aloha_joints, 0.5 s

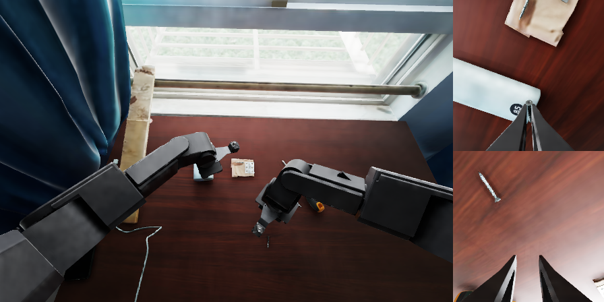R joints -31 23 74 -87 16 74 35, 373 -103 43, -1 -1 -100, 60 80 -1, 26. L joints 26 -19 -51 74 23 -25 -71, 501 95 67, 10 -5 -99, -91 -42 -7, 5. Torso joints 0. Base. Camera 217 24 684, 50 3 -87, 2 -100 -2
[0.455, -0.326, -0.897, 1.288, 0.398, -0.432, -1.241, 0.05, -0.537, 0.406, 1.297, -1.510, 0.286, 1.296, 0.619, 0.26, 0.000, 0.000, 0.000, 0.000]

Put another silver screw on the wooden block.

[0.732, -0.028, -1.142, 0.800, 0.328, -0.815, -1.030, 0.00, -0.611, 0.415, 1.712, -1.710, 0.480, 1.231, 0.478, 0.29, 0.000, 0.000, 0.000, 0.000]
